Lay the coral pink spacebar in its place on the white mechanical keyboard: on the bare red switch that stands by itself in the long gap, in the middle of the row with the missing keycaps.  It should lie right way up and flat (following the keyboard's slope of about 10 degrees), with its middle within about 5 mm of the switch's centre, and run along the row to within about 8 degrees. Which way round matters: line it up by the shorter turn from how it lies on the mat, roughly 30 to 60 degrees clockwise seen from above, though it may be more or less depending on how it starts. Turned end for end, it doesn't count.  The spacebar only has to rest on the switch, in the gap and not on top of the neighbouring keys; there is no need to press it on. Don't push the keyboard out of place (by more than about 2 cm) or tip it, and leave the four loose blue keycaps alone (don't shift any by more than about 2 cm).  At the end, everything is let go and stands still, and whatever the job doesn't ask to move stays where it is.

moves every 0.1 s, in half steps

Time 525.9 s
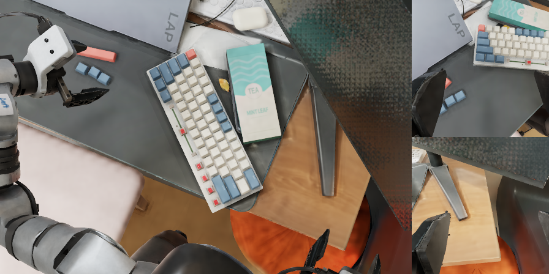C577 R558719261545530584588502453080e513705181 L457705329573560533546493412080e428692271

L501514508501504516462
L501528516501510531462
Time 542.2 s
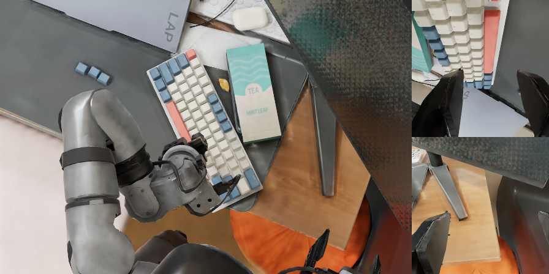C577 R558719261545530584588502453080e513705181 L492726303501587550411523461048e464673300

hold
hold
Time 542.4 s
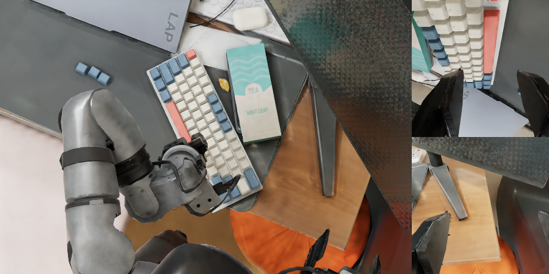C577 R558719261545530584588502453080e513705181 L492726303501587550411523461048e464673300

hold
hold
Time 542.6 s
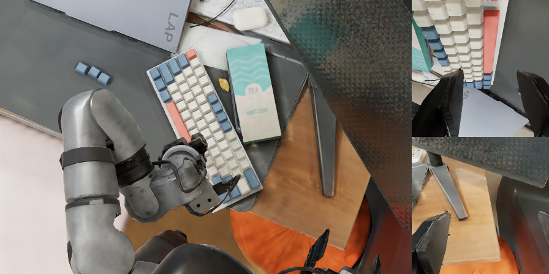C577 R558719261545530584588502453080e513705181 L492726303501587550411523461048e464673300

hold
hold
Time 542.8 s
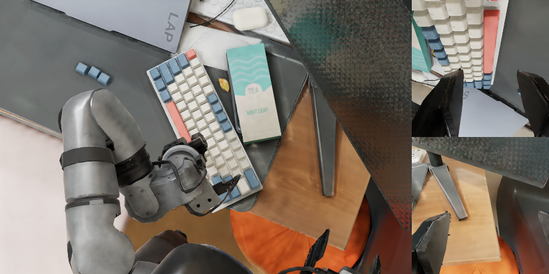C577 R558719261545530584588502453080e513705181 L492726303501587550411523461048e464673300

hold
hold
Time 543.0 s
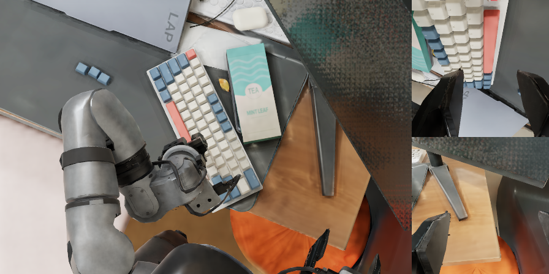C577 R558719261545530584588502453080e513705181 L492726303501587550411523461048e464673300

hold
hold
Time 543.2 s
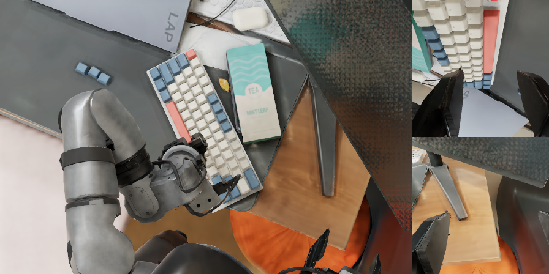C577 R558719261545530584588502453080e513705181 L492726303501587550411523461048e464673300

done
